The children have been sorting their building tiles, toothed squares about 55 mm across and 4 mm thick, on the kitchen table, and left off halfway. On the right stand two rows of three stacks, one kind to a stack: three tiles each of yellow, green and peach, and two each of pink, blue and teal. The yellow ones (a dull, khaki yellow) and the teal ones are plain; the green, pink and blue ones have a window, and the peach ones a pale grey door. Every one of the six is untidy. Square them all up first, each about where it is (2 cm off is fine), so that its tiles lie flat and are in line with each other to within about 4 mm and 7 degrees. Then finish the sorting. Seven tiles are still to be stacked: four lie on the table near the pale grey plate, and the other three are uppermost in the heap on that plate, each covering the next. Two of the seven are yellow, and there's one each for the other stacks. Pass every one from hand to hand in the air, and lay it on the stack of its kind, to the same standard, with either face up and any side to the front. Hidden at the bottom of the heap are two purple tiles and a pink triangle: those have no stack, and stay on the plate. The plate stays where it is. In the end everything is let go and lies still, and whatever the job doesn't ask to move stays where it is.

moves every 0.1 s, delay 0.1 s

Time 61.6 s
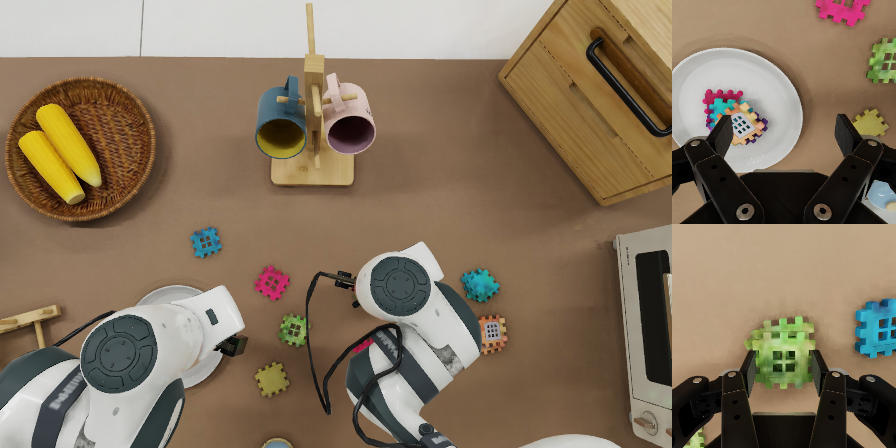C582 R518724251499600500597501477052e581599169 L448702235498600499595502469087e413584135

R502504505500491501490
R500504504500495501490
R499503504500497501490
R498501504
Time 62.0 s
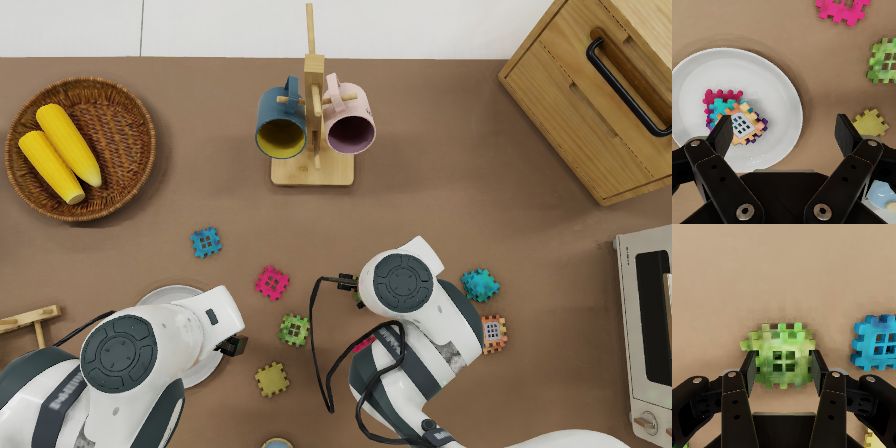C582 R520725252499600499599501486052e582599170 L448702235498600499595502469087e413584135

R498500504
R499499504500499501524
R499499504500499501524
R500500504500499501524
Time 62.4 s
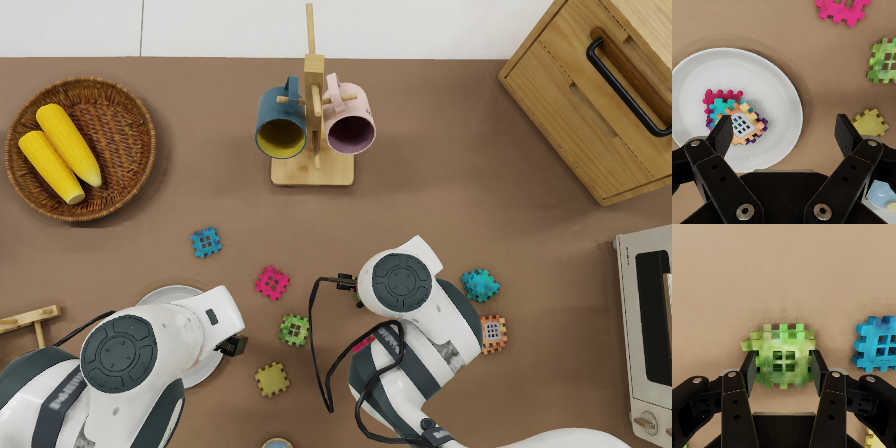C582 R519725252499600499599501487057e582599170 L448702235498600499595502469087e413584135

R500500503500499501513
R500500502
R500500502
R500500502
R500500502
R500500502
R500500502
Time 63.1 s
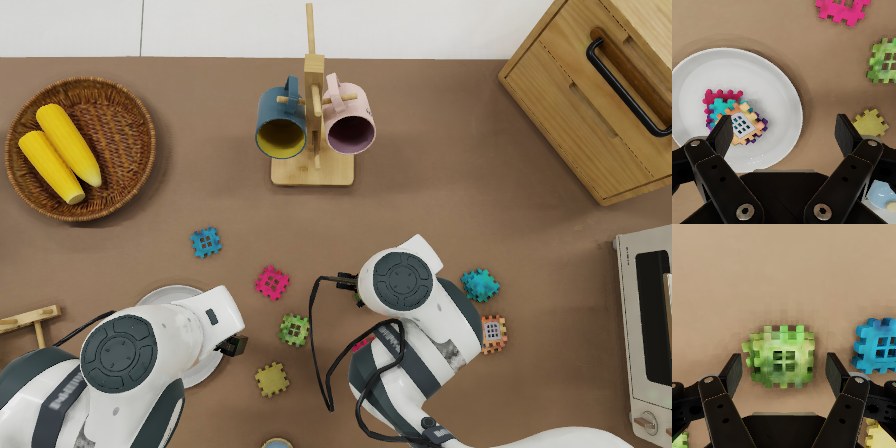C582 R519725252499600499599501487075e582599170 L448702235498600499595502469087e413584135

hold
R499502501
R498504500
R498505500
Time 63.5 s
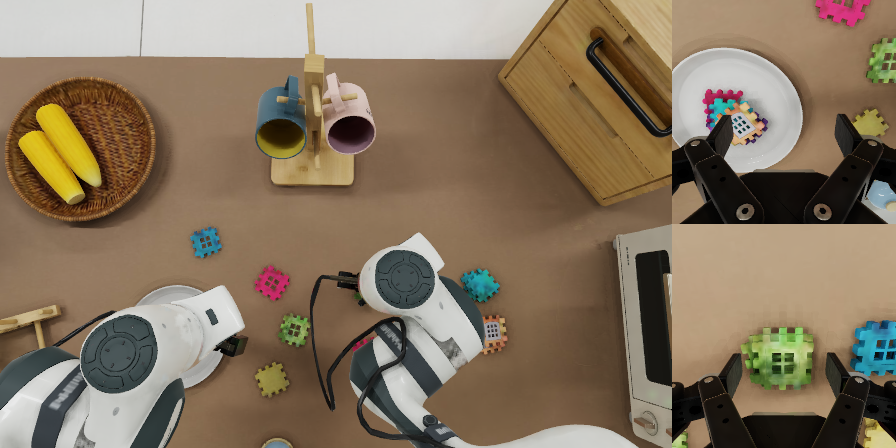C582 R520726253499600499599501488075e582599171 L448702235498600499595502469087e413584135

R499506501
R499504501
R499503502
R499501502
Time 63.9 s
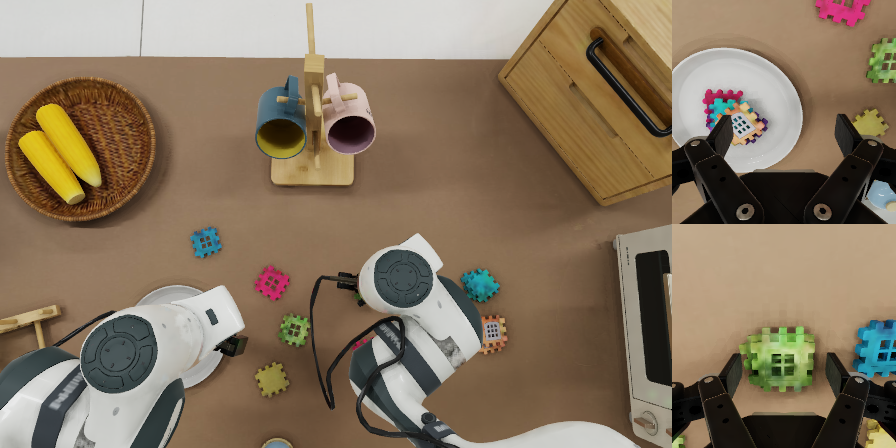C582 R519727252499600498599501488075e582600171 L448702235498600499595502469087e413584135

R499501502
R499500502
R499500502
R499500502
R499500502
R499501502
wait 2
R500501500501500500467
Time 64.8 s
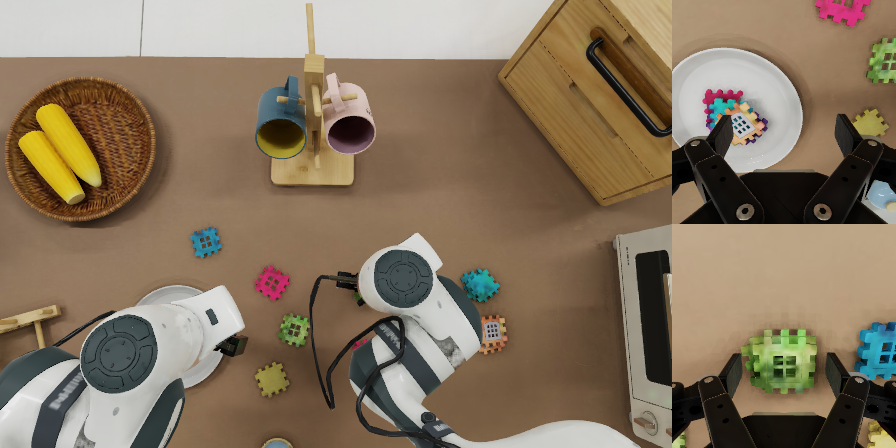C582 R519727253498600499599502488075e582600172 L448702235498600499595502469087e413584135

R500501500501500500467
R500500500500500500469
R501500499500500500486
R501501499500500500490
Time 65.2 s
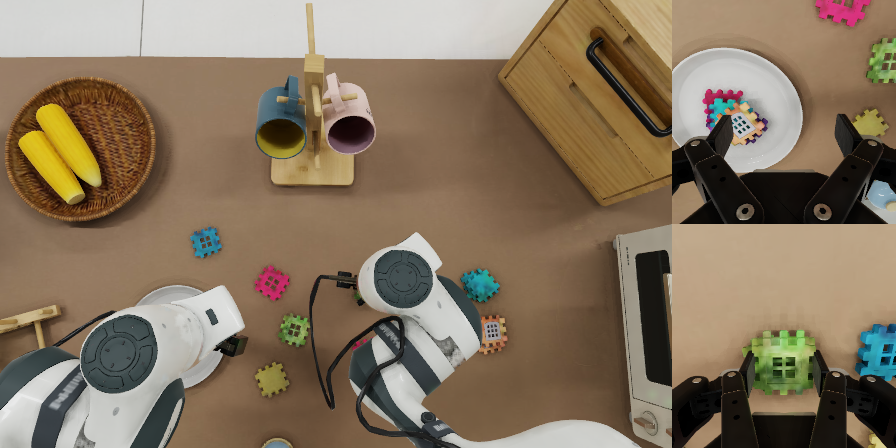C582 R519727253498600499599502488052e582600172 L448702235498600499595502469087e413584135

R501501499500500500490
R501501499500500500490
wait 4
R501497499
R501494499
R500493498500492500490
R499493497500484500490
R498494497501478500490
R497495496501475500490
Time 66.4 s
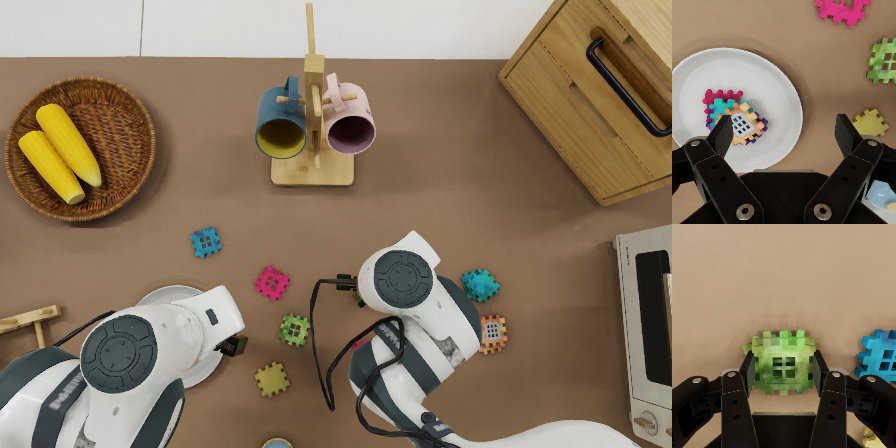C582 R519727253498600499600502498052e582600172 L448702235498600499595502469087e413584135

R498497497501481500490
R500500497500489500490
R501500498500495500490
R501500498
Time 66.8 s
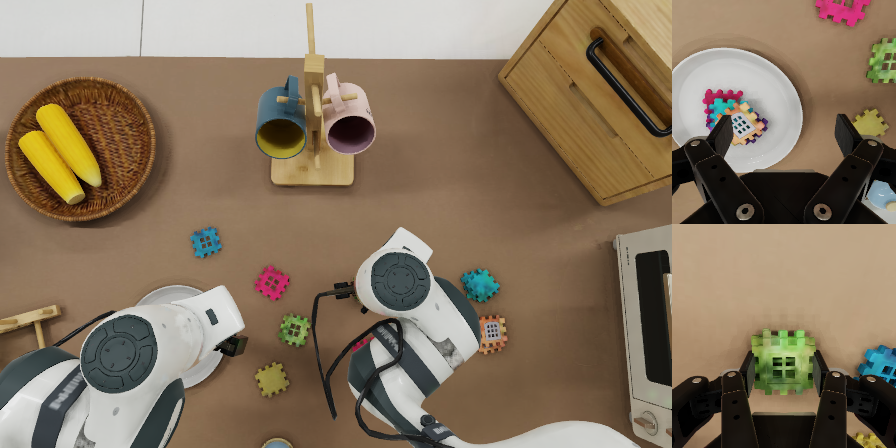C582 R518727252498600500599502515052e582600172 L448702235498600499595502469087e413584135

hold
hold
R500499499500500500524
R501499499500500500524
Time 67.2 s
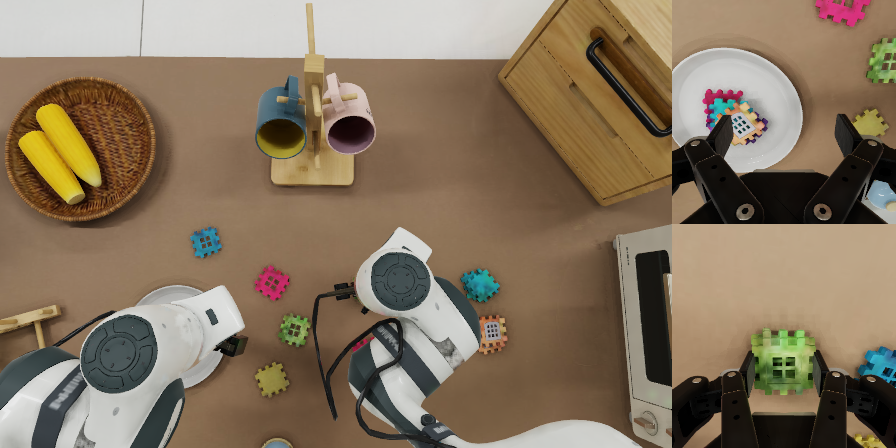C582 R518727252498600499599502517052e582600172 L448702235498600499595502469087e413584135

R501499499500500500524
R501499499500500500512
hold
hold
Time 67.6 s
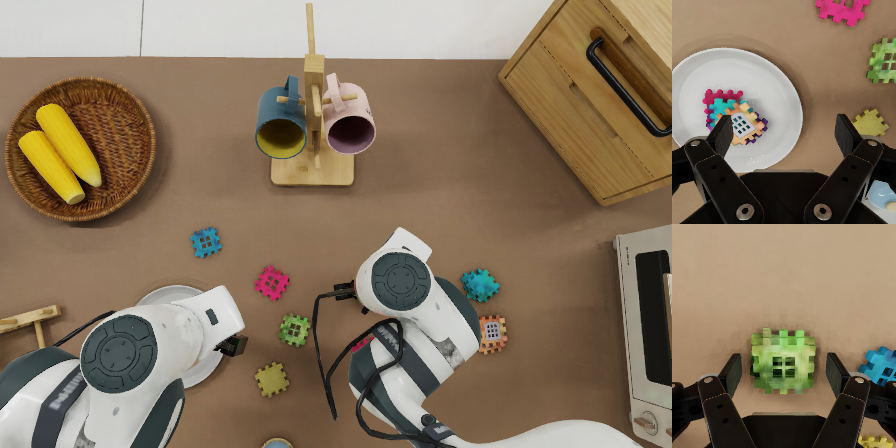C582 R518727252498600499599502517076e583600172 L448702235498600499595502469087e413584135

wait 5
R501501500
R501502500
R501504500
R500505500
R500504500
R500503501
R500503502
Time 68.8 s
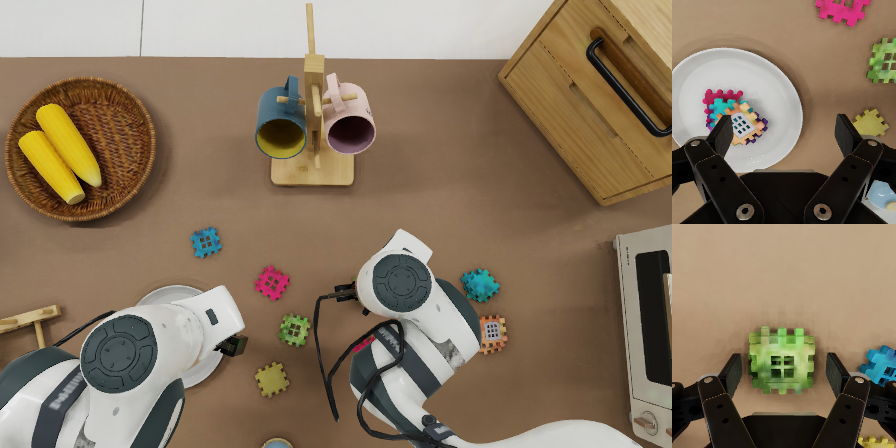C582 R518728252498600499599502517076e583600172 L448702235498600499595502469087e413584135

R500502502
R500502502
R500502502
R500502502
R500502502
R499502502
R499502501
R499502501
R499502501
R499502501
R499502501
R499502501
R499502501
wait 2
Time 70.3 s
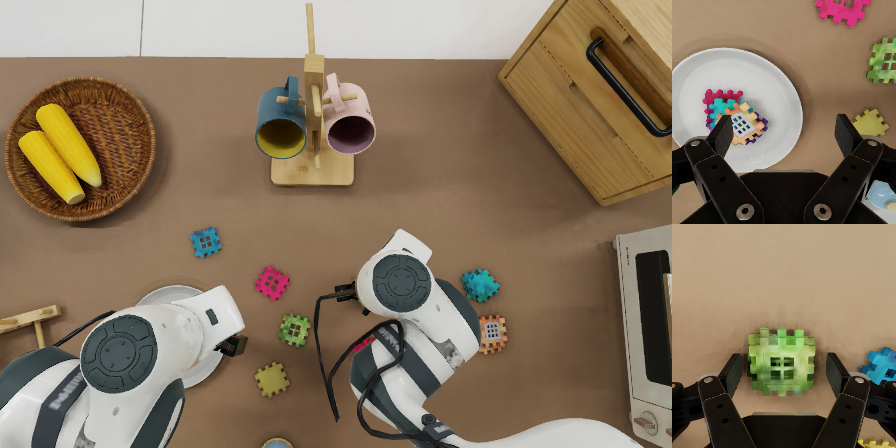C582 R518728252498600499599502517076e583600172 L448702235498600499595502469087e413584135

hold
hold
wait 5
R500500501500500499466
R500500500500500499466
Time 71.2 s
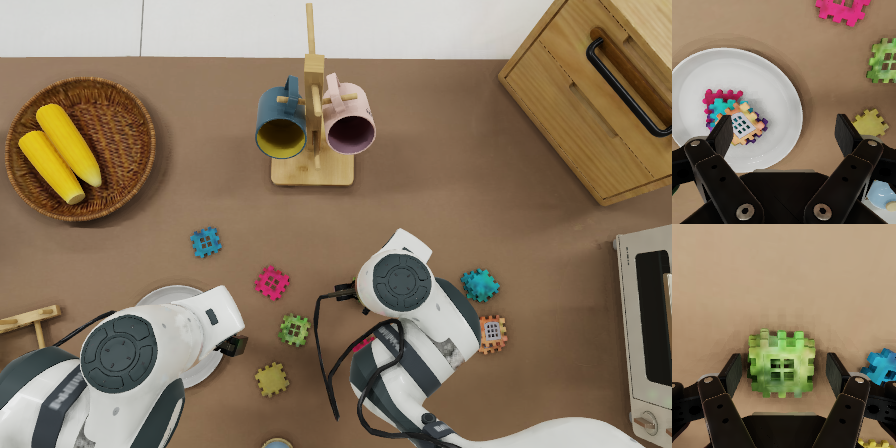C582 R518728252498600499599502517075e583600173 L448702235498600499595502469087e413584135

R500500499500500500468
R500500499500501500485
R500501499500501500489
R500501499500501500489
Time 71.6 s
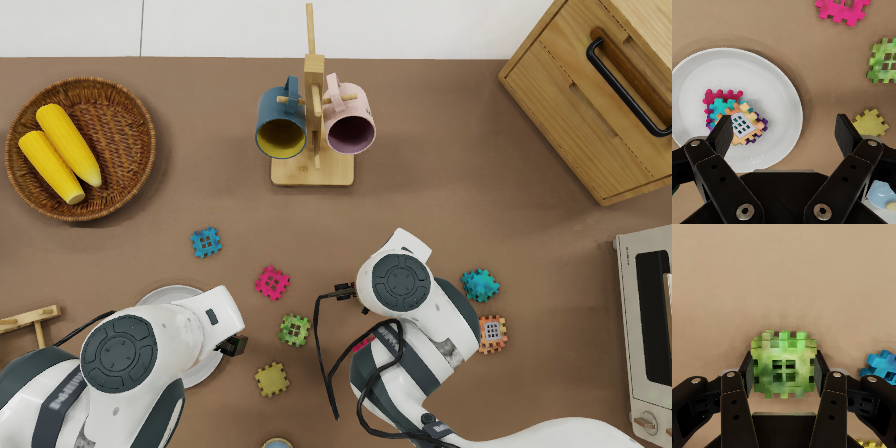C582 R518728252498600500599502517053e583600172 L448702235498600499595502469087e413584135

R500501498500501500489
hold
hold
hold
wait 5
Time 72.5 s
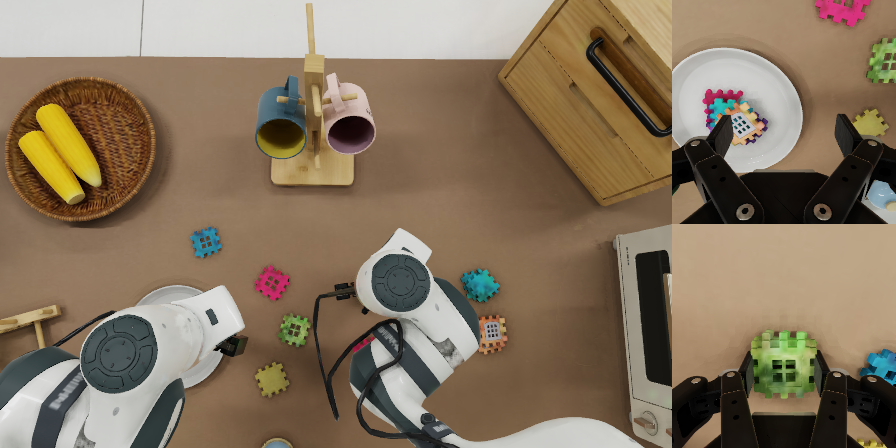C582 R518728252498600500599502516053e582600172 L448702235498600499595502469087e413584135

R501501499500500500523
R501501499500500500523
R501500499500500500523
R501500499500500500512
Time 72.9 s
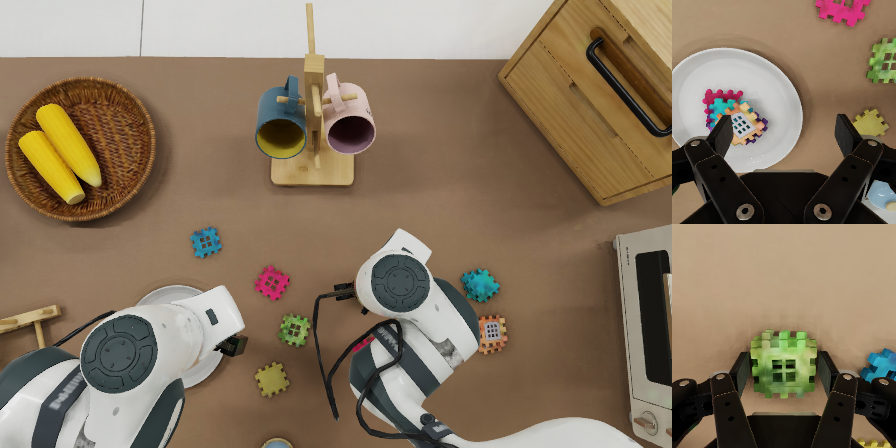C582 R518728252498600500599502516070e582600172 L448702235498600499595502469087e413584135

hold
hold
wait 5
R500496500500499500512
R500492500500499500512
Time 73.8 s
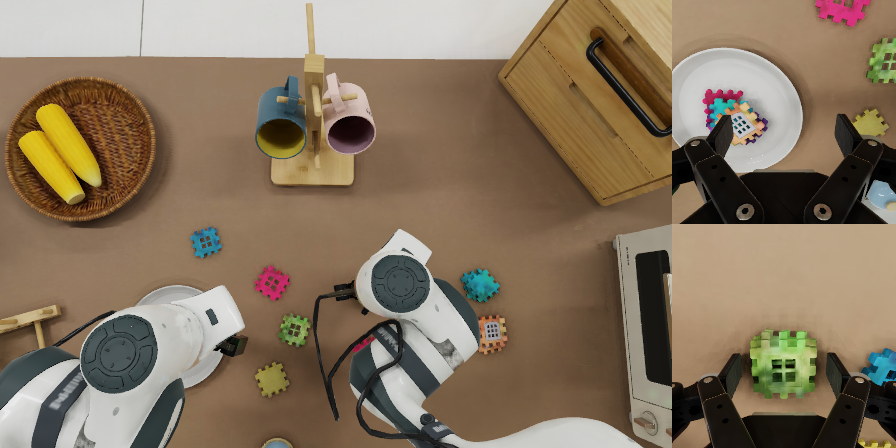C582 R518728252498600500599502516076e582600172 L448702235498600499595502469087e413584135

R500492500500477500510
R500492500501454500500
R500493499501437500500
R501494500501429500500
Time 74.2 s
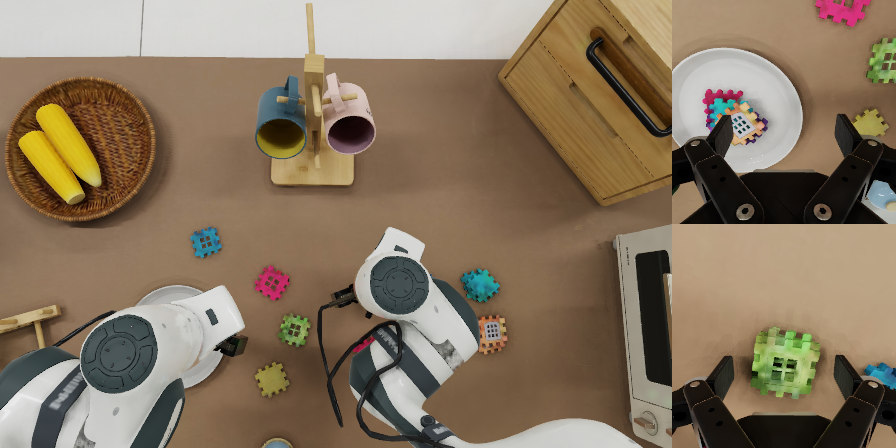C582 R518728252498600501592502540087e583600172 L448702235498600499595502469087e413584135

R502496500501425500500
R502498499500423500500
R501500499500423500500
R501500499500423500500
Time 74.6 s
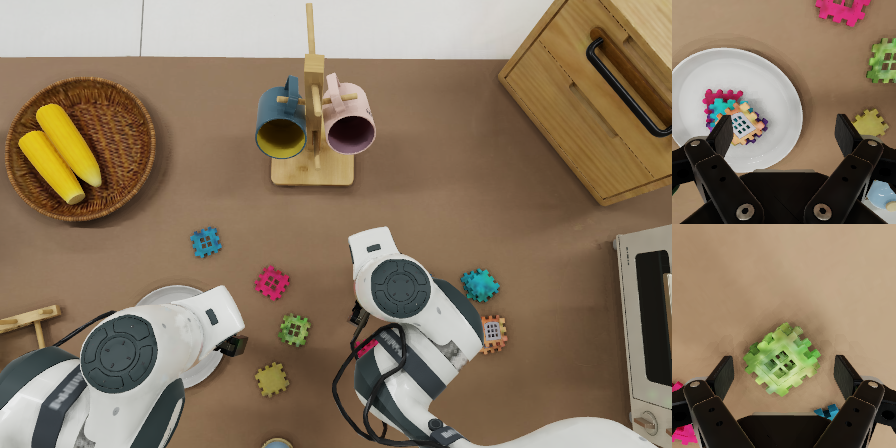C582 R518726252498600502540499592087e586600173 L448702235498600499595502469087e413584135

R500502500499445500500
R500504500499467500500
R499505500498483500500
R498504500498491501500
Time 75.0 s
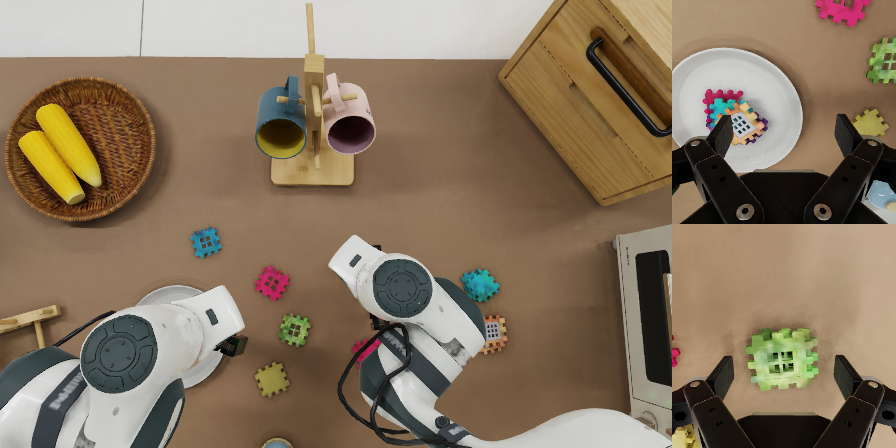C582 R519727252498600501490498599087e588601175 L448702235498600499595502469087e413584135

R498502501499494501500
R498500502499496501500
R498498503499496501500
R497498503499496501500
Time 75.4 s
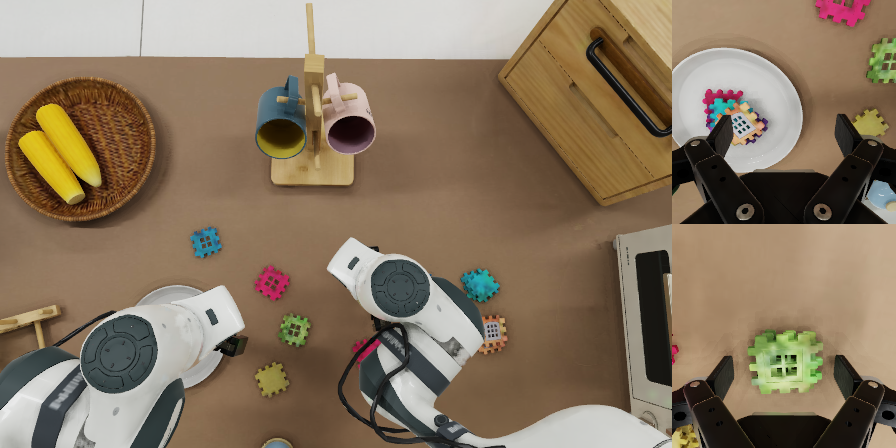C582 R519729252499600501486499599087e588602176 L448702235498600499595502469087e413584135

R497498503499497501500
R497498503499497501500
R497498503499497501500
R497498503499497501500
R497498503499497501500
R497498503499497501500
R498498503499497501500
R499499503
R500499502
hold
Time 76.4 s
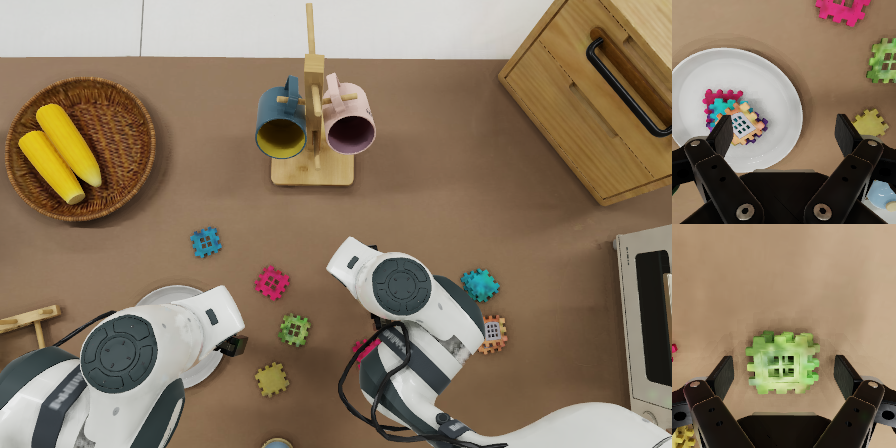C582 R518728252498600501484499599087e589602176 L448702235498600499595502469087e413584135

hold
R499499500499500500460
R500499500499500500460
R500499500499500500460
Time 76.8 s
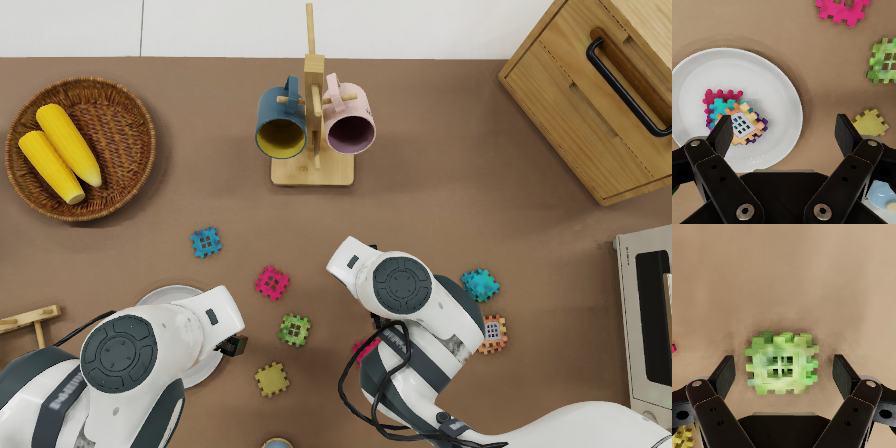C582 R518728252497600501483499599077e589602177 L448702235498600499595502469087e413584135

R500500500499500500474
R501501499499500500487
R501501499499500499487
R501500499499500499487
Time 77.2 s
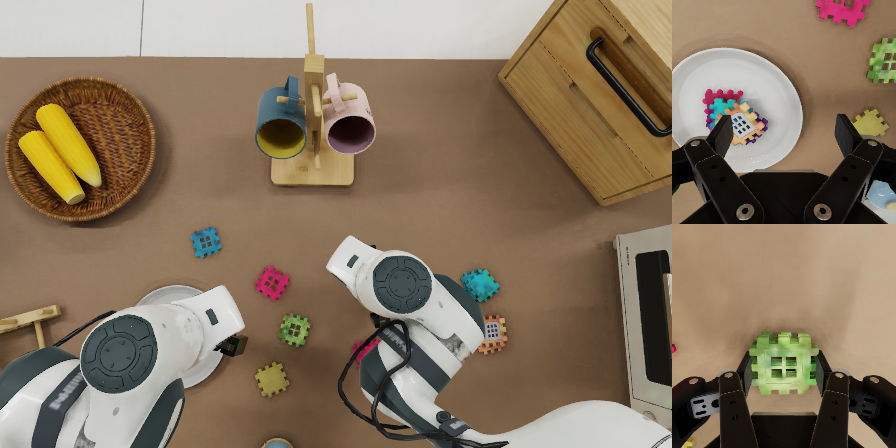C582 R518728252497600501484499599055e589602177 L448702235498600499595502469087e413584135

hold
hold
hold
hold
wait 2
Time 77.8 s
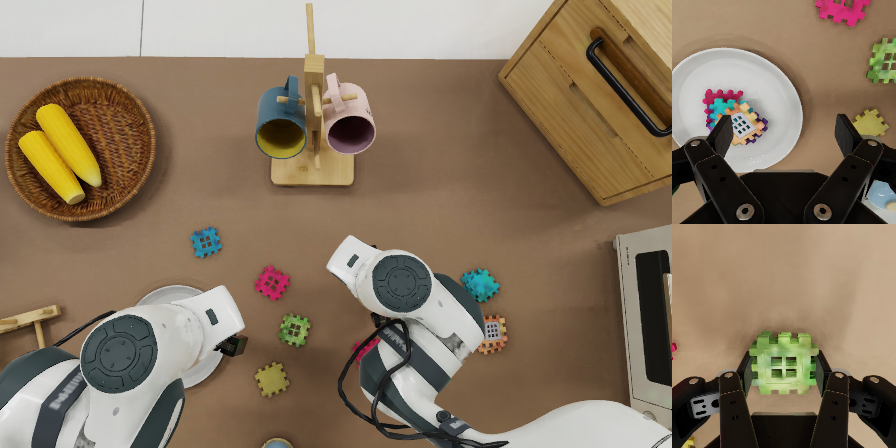C582 R518728252498600500484500599055e589602177 L448702235498600499595502469087e413584135

hold
hold
hold
R499500500500500500520
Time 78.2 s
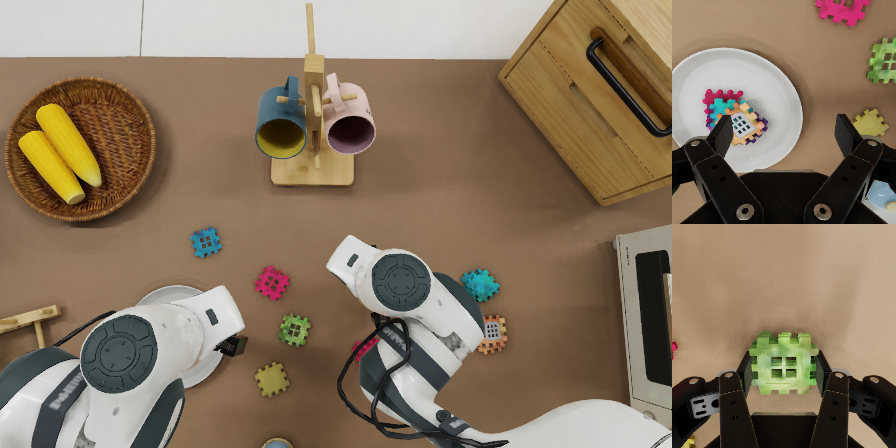C582 R518728252498600500484500599055e589602177 L448702235498600499595502469087e413584135

R499500500500500501520
R499500500500500501520
R499500500500500500510
hold
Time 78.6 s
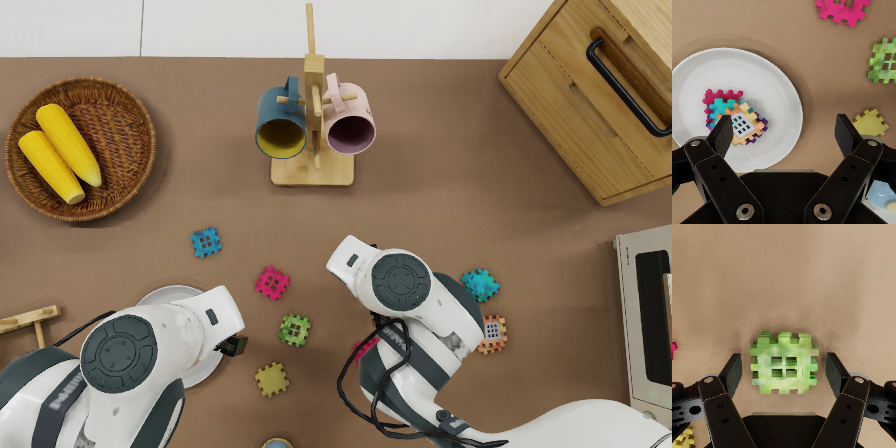C582 R518728252498600500484500599075e589602177 L448702235498600499595502469087e413584135

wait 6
R501499500
R501498500
R501497500
R501496500
R501497500
R501497499
R501498499
R501498499
R501498499
R501498499
R501498499
R501498498
R501498498
R501498498
R501498498
R501498498
R501498498
R501498498
R501498498
R501498498
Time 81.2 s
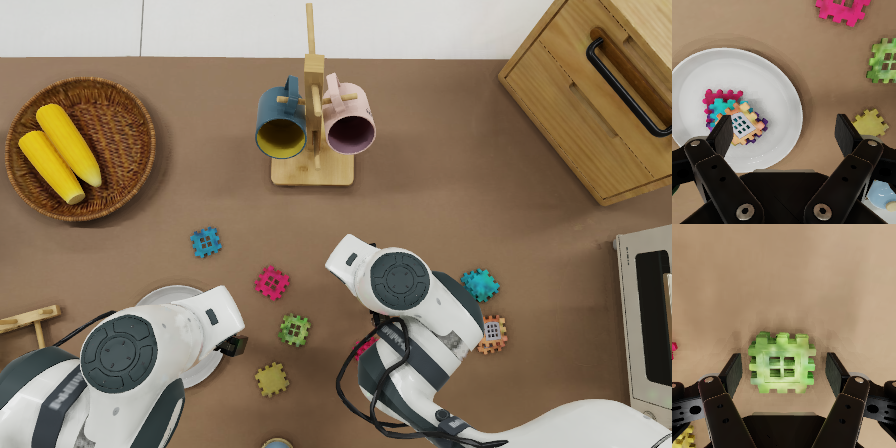C582 R518727253498600500484500599075e589602177 L448702235498600499595502469087e413584135

hold
hold
hold
R501501499
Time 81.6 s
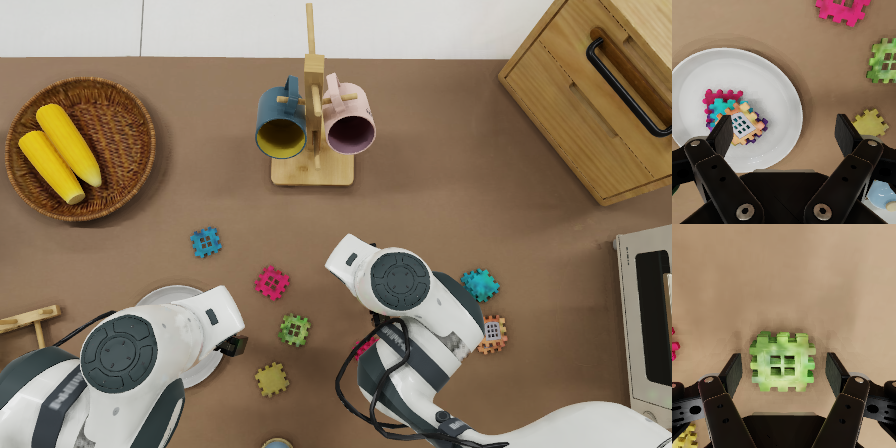C582 R518727252498600500484500599075e589602177 L448702235498600499595502469087e413584135

hold
hold
hold
R500501500500500501467
R500501500500500501467
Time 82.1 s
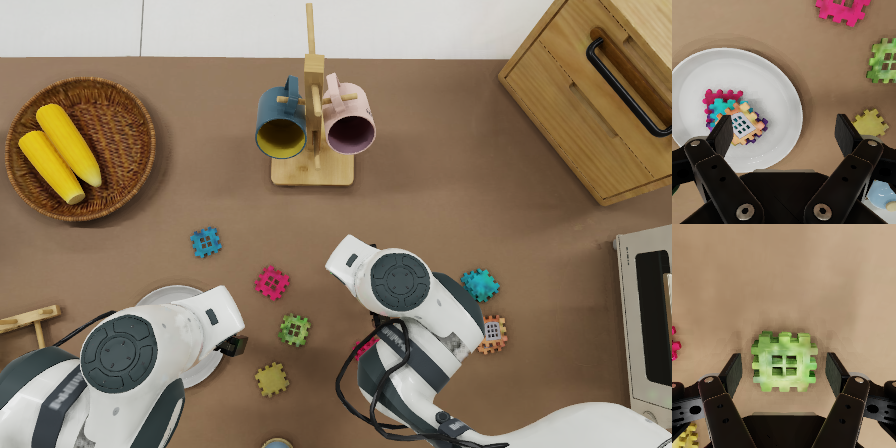C582 R518727252498600499484500599074e589602176 L448702235498600499595502469087e413584135

R500501501500500501468
R500500501501500500485
R501501501501500500488
R501501501501500500488
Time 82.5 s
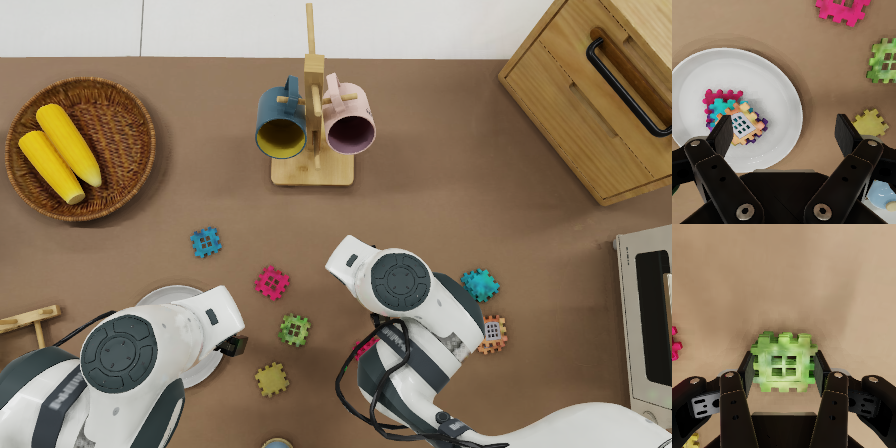C582 R518727252498600499483500599054e589602176 L448702235498600499595502469087e413584135

R500500502501500500488
R500501502
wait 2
R500501502
R500497502
R500494502
R500493502501502501490
R500494501500504501490
R500497500500507501490
R500500500500508500490
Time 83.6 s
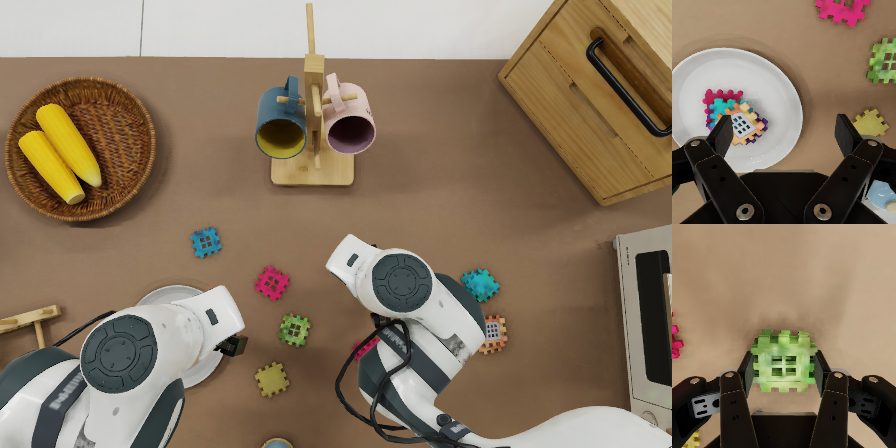C582 R518725252498600500484500599054e589601176 L448702235498600499595502469087e413584135

R500503499500507500490
R500505500500506500490
R500504500500505500490
R499504501500504500490
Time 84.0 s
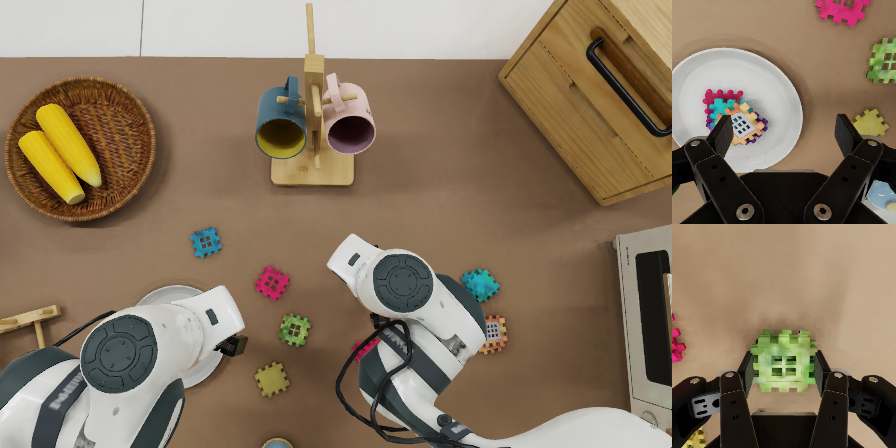C582 R518726252498600499488500599054e589601175 L448702235498600499595502469087e413584135

R499503502500504500490
R499503502500504500490
R499503502500504500522
R499503502500503500522
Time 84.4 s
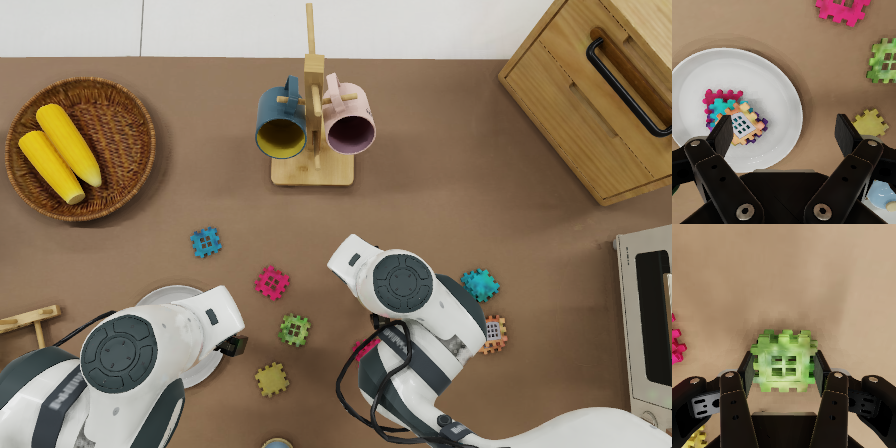C582 R518726252498600499488500599054e589601175 L448702235498600499595502469087e413584135

R499503502500503500522
R499503502500503500510
R499503502
R499503502
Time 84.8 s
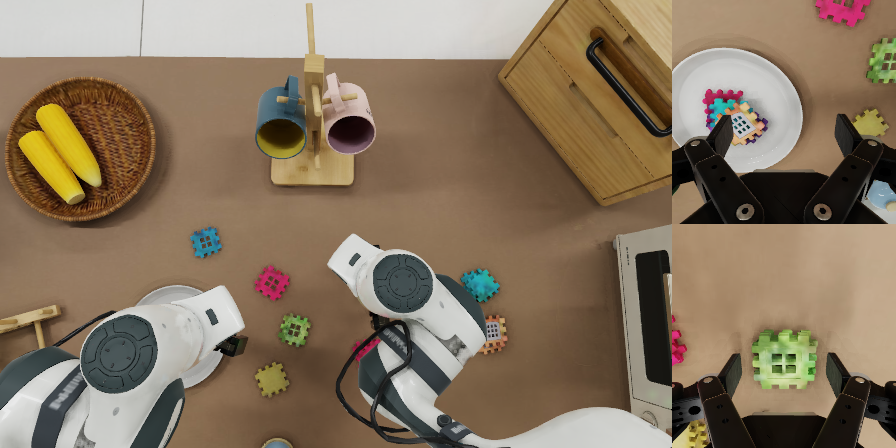C582 R518726252498600499489500599076e589601175 L448702235498600499595502469087e413584135

R499503502
R499503502
R499503502
R498502502
